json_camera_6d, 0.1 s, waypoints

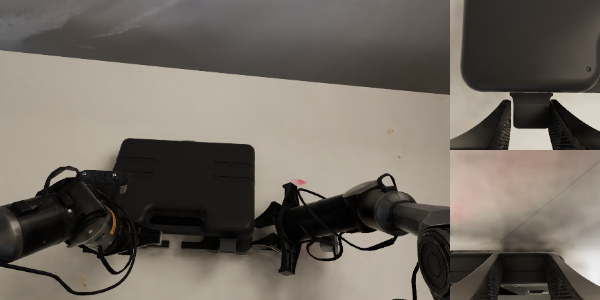R 63 156 758, -70 33 64, -12 82 -56, 34. L -179 152 692, -1 36 93, 100 6 -1, 26. Camera 736, 0 -57 -82
{"right": {"position": [0.063, 0.156, 0.758], "rotation": [0.708, 0.467, 0.530, -0.123, 0.820, -0.558], "gripper": 0.034}, "left": {"position": [-0.179, 0.152, 0.692], "rotation": [0.064, -0.932, 0.358, 0.998, 0.063, -0.015], "gripper": 0.026}}

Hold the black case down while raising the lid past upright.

{"right": {"position": [0.053, 0.159, 0.756], "rotation": [0.693, 0.478, 0.540, -0.113, 0.811, -0.574], "gripper": 0.034}, "left": {"position": [-0.169, 0.128, 0.670], "rotation": [0.059, -0.904, 0.424, 0.998, 0.043, -0.049], "gripper": 0.015}}
